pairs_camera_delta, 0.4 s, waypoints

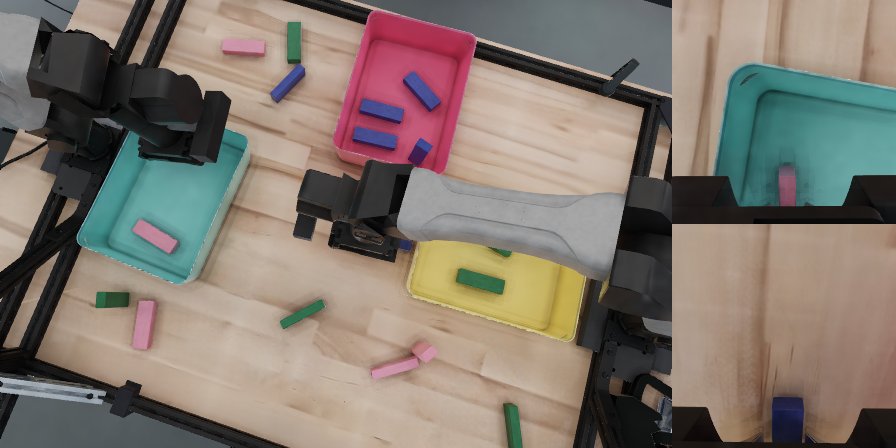R 89 26 700, -1 17 98, 24 -96 17, 35. L -256 -121 709, 28 21 94, -19 97 -17, 29. Camera 710, 0 -17 -99

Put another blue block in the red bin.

R: position x=+0 y=+0 z=-1 rotation rx=+0.3 ry=+0.5 rz=+0.2 grip=-22 | L: position x=+10 y=+0 z=-61 rotation rx=-1.5 ry=+6.8 rz=+4.5 grip=+5
